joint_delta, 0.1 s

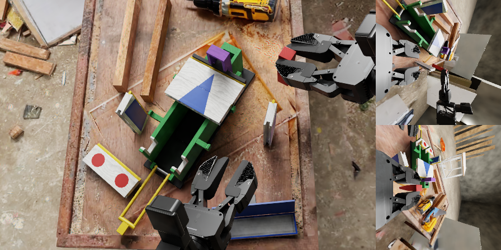R joints -13 -77 46 -114 -59 -2 1, 469 -218 163, 70 57 -42, 63 -77 0, 22. L joints 10 33 -45 -129 36 20 22, 323 -64 126, 70 -60 -39, -52 -80 31, 28. Camera 141 -52 849, 36 5 -93, -29 -94 -17

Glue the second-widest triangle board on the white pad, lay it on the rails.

R500500500500500500500484 L468464434530397536541499
